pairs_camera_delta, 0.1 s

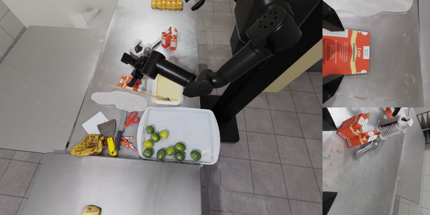R 186 -729 1085, -77 50 39, -33 -84 44, 103. L -207 -182 1004, -55 23 81, 23 -89 41, 80. Camera 857, -1 -44 -90

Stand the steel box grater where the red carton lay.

L: position x=+20 y=-7 z=-14 rotation rx=+3.9 ry=-0.4 rz=-3.7 grip=-1
